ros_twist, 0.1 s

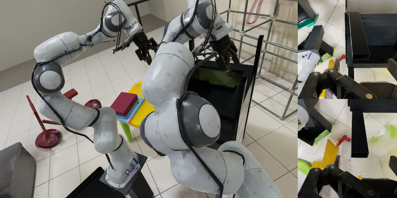R 383 -188 970, -6 -45 -89, 100 -9 -2, 88. L 423 222 965, -5 -46 -89, 100 -9 -1, 88. Camera -301 -276 1455, 57 50 -65, 47 -85 -23

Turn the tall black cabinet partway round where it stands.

right_twist: {linear: {x: -0.006, y: -0.044, z: -0.086}, angular: {x: 0.00, y: 0.00, z: 0.00}}
right_gripper: {position: 0.088}
left_twist: {linear: {x: 0.000, y: -0.045, z: -0.086}, angular: {x: 0.00, y: 0.00, z: 0.00}}
left_gripper: {position: 0.088}
